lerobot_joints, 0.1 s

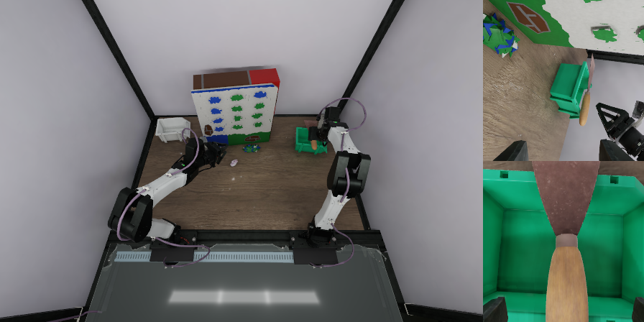R joints -9 109 88 -36 -3 -4, 481 -379 139, 53 -5 -85, -10 -100 0, 63. L joints -25 80 45 12 19 -83, 361 82 200, 65 -65 -39, 28 -27 92, 36. Camera -168 0 958, 52 1 -85, 0 -100 -1
{"right_j1.pos": -9.5, "right_j2.pos": 109.0, "right_j3.pos": 87.6, "right_j4.pos": -35.7, "right_j5.pos": -2.5, "right_j6.pos": -3.5, "right_grip.pos": 72, "left_j1.pos": -25.1, "left_j2.pos": 80.3, "left_j3.pos": 44.9, "left_j4.pos": 11.5, "left_j5.pos": 19.0, "left_j6.pos": -82.8, "left_grip.pos": 40}

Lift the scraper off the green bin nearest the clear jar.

{"right_j1.pos": -9.5, "right_j2.pos": 108.3, "right_j3.pos": 81.1, "right_j4.pos": -27.3, "right_j5.pos": -2.5, "right_j6.pos": -3.6, "right_grip.pos": 65, "left_j1.pos": -25.1, "left_j2.pos": 80.3, "left_j3.pos": 44.9, "left_j4.pos": 11.5, "left_j5.pos": 19.0, "left_j6.pos": -82.8, "left_grip.pos": 40}
